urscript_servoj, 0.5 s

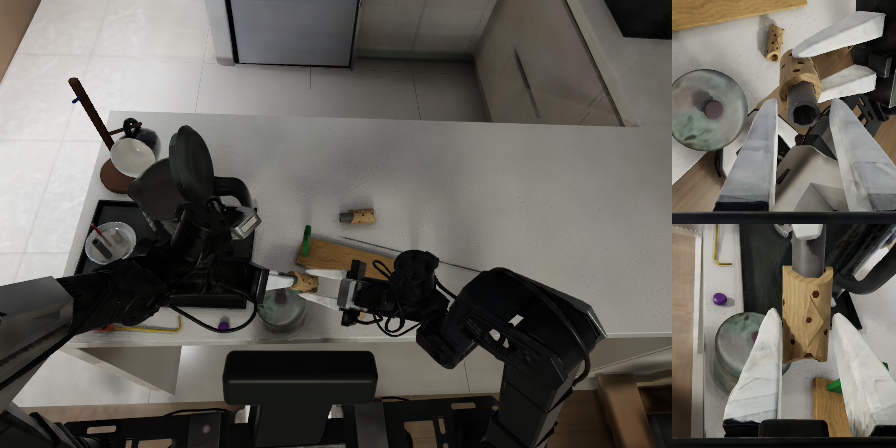R joints 36 113 -18 -75 35 -36, 257 -22 188, 28 92 -28, 91 -16 38, 30. L joints -42 99 -51 -7 -25 -26, 251 27 224, 22 -76 -61, -51 -62 59, 31. Camera -5 -3 871, 48 -9 -87, -2 -100 9
servoj([0.6351, 1.9641, -0.3182, -1.3024, 0.6057, -0.6294]) # right
rq_move(176) # right
servoj([-0.7324, 1.7290, -0.8843, -0.1136, -0.4378, -0.4518]) # left
rq_move(174) # left

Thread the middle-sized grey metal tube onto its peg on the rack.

rq_move(181) # right
servoj([-0.7402, 1.7432, -0.8785, -0.1341, -0.4327, -0.4566]) # left
rq_move(178) # left
